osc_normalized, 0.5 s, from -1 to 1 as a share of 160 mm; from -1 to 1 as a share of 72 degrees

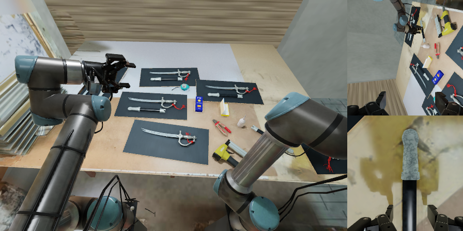R 465 -598 28, 0 1 -100, -74 67 0, 61. L 405 212 546, 46 -79 -41, -21 36 -91, 82. Camera -114 61 956, 63 -2 -78, 0 -100 2

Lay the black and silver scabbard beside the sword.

[-0.003, 0.003, -0.033, 0.002, 0.001, 0.000, -0.15, 0.000, 0.000, 0.000, 0.000, 0.000, 0.000, -0.88]
